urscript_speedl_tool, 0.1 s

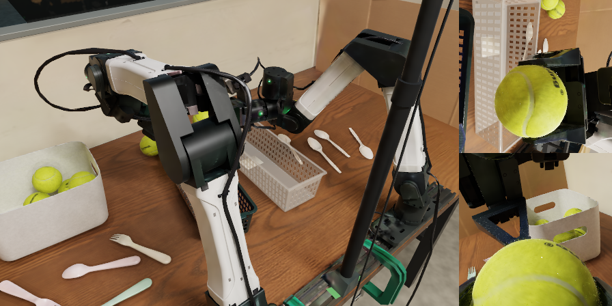R -49 438 712, -93 -1 -37, -36 25 90, 65. L -97 400 682, 60 49 63, 37 -87 33, 91. Camera 655, 0 60 80, 100 -1 0

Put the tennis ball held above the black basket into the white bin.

speedl(in_tool([0.000, 0.000, 0.000, 0.00, 0.00, 0.00]), a=5) # right
rq_move(190) # right
speedl(in_tool([0.001, -0.009, 0.118, 0.01, -0.02, -0.08]), a=5) # left
rq_move(0) # left
